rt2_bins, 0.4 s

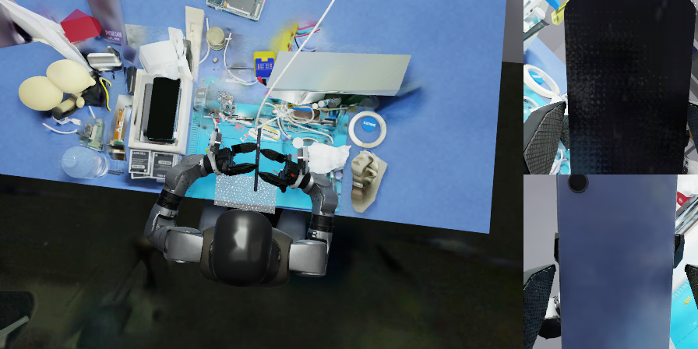R 212 -16 137, 28 91 29, 70 2 -72, 82. L 228 6 155, 25 -94 23, -69 -1 72, 74. Camera 134 -21 1409, 4 0 -100, 9 -100 0

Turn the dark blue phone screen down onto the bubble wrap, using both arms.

0 129 131 128 128 128 128 0 128 128 128 128 128 128 151
